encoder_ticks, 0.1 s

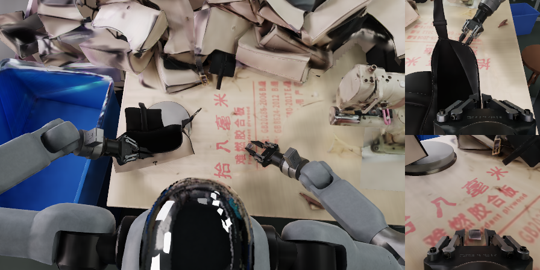R joints -72 27 -10 104 35 -6 -16, 377 -172 9, 49 62 -60, 78 -62 0, 33. L joints 59 5 16 -120 -45 -2 39, 277 168 160, 8 -76 -65, -99 -12 1, 8. Camera -2 1 1238, 32 0 -95, 6 -100 2
1233,2351,1938,3233,2447,1981,1871,33,2720,2103,2224,680,1534,2023,2492,8

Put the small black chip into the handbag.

1226,2357,1945,3232,2439,1974,1875,0,2695,2024,2193,682,1513,2141,2436,0
